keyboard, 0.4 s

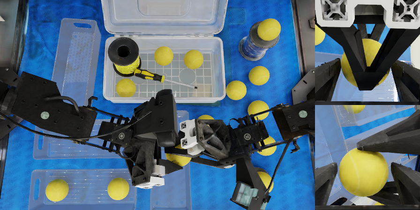R 47 497 3, -74 64 -22, -68 -70 22, 60. L 40 496 6, 74 64 -20, 2 -32 -95, 53. Camera 678, 0 98 20, 100 0 0

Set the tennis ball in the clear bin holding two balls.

R> d55 r4 s5 i5 q6 l5 z2 L> a61 f17 s18 i12 e16 j5 x6
